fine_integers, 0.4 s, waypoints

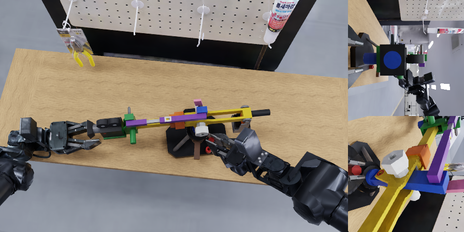R 425 -84 248, 47 72 -51, 84 -54 1, 15. L 415 243 231, 18 -98 5, -98 -18 -1, 33. Camera 136 -7 1164, 36 4 -93, 11 -99 0
42528,-8404,24821,-20881,-11464,-12034,1486,41494,24333,23066,12965,-10900,13729,3262

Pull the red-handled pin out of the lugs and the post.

42829,-8413,23611,-20863,-11411,-12100,0,41497,24325,23065,12968,-10900,13723,3274
